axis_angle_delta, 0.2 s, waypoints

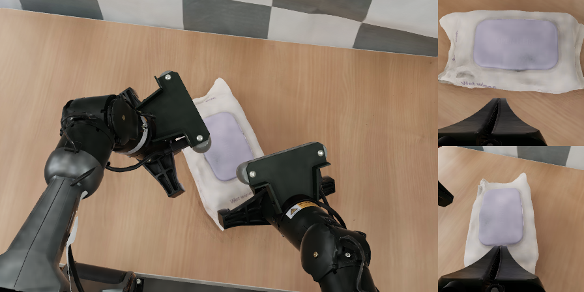R 181 -41 118, 58 45 -68, 48 -86 -16, 0. L 217 89 112, 26 -28 -92, -82 -56 -6, 0. Camera -123 -28 956, 39 5 -92, 14 -99 0

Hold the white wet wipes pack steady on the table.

right position: 0.0 0.8 -0.2; rotation: -0.02 0.70 0.71 2.8
left position: 0.3 -1.2 -0.4; rotation: -0.18 0.58 -0.80 5.9
